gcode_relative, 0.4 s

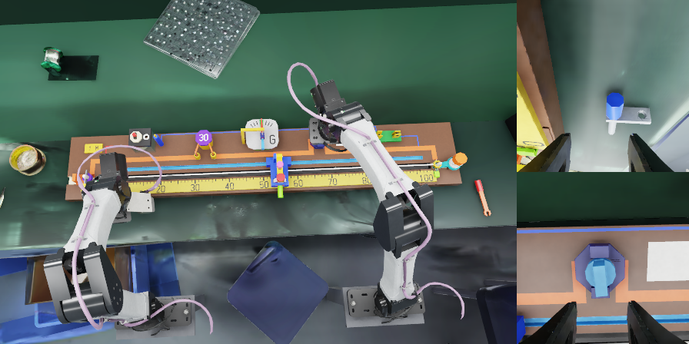R 454 -175 112, 25 -2 -97, -2 -100 1, 32. L 281 417 61, -1 39 -92, -99 -12 -4, 34. Camera 81 24 1084, 27 -1 -96, -5 -100 0

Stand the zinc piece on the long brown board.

T1 G91 G1 X0.0 Y0.0 Z0.0 A0.0 B0.0 C0.0 S32.3
T2 G91 G1 X-0.3 Y0.2 Z-0.1 A0.1 B-0.2 C-0.1 S34.2
